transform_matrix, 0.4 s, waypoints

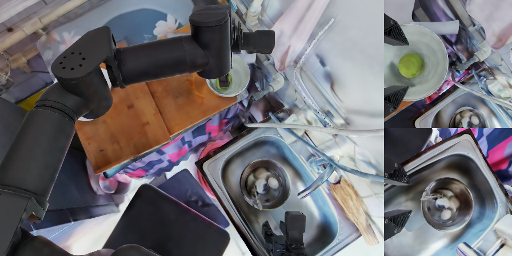R 257 -252 -50, 30 17 -94, 50 -87 1, 39. L 568 122 99, 8 -15 -99, -88 -47 0, 64. Camera 215 28 966, 17 10 -98, 52 -86 0
right matrix: 0.814 0.496 0.301 0.257 0.468 -0.868 0.166 -0.252 0.344 0.005 -0.939 -0.050; gripper: 0.039
left matrix: 0.459 -0.884 0.081 0.568 -0.872 -0.467 -0.147 0.122 0.168 -0.003 -0.986 0.099; gripper: 0.064

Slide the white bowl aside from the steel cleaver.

right matrix: 0.814 0.497 0.302 0.257 0.468 -0.868 0.166 -0.252 0.345 0.006 -0.939 -0.050; gripper: 0.040
left matrix: 0.458 -0.885 0.082 0.567 -0.873 -0.465 -0.147 0.122 0.168 -0.004 -0.986 0.125
